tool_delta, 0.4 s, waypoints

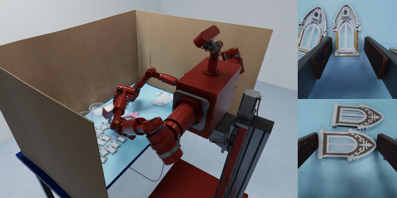R -173 900 1265, -57 82 6, 12 1 99, 78. L -240 893 1061, -25 94 23, 66 -1 75, 43. Camera 924, 0 56 83, 100 0 0

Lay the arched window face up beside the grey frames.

R500500501501500500493 L498500502500500500499
